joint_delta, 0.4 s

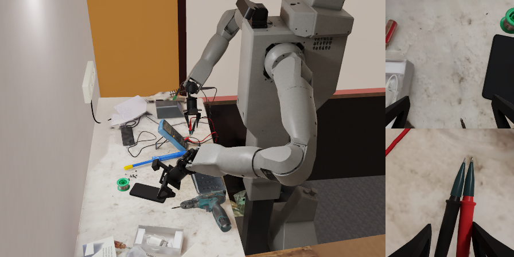R joints -34 -81 84 108 -16 -6 35, 316 -334 15, 0 46 -89, 100 0 0, 43. L joints 48 76 -83 -118 93 18 -36, 515 305 151, 63 -10 -77, -18 -98 -1, 89. Camera 525 1582 1316, -9 -82 -56, -99 11 0

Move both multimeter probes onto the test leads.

R489468484540488487521547 L500500500500500500500501
